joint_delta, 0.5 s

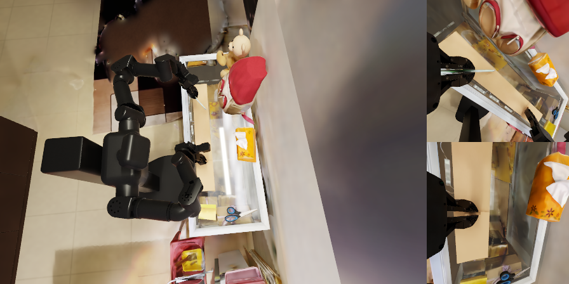R joints -108 -11 118 -125 -162 -27 -80, 360 17 22, 41 -17 -90, -1 -98 18, 9. L joints 54 69 70 -129 26 61 -71, 334 442 107, 29 -32 -90, -74 -67 0, 8. Camera 399 -257 1356, 2 29 -96, 100 -9 0

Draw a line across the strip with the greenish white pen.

R497495502494506496502491 L504509505497494493488492
